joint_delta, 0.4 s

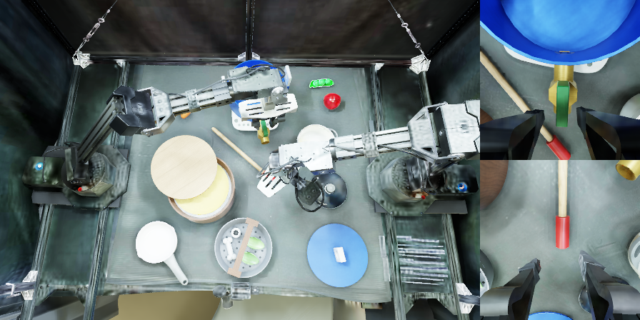R joints 1 10 16 0 64 -136, -6 -81 77, 0 -2 -100, 75 -66 1, 45. L joints 17 42 -44 0 92 -88, 140 -48 114, -1 4 -100, 23 -97 -4, 30. Camera -211 12 924, 29 1 -96, 2 -100 0

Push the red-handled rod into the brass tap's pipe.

R476537497498469482501 L502491494505497497501
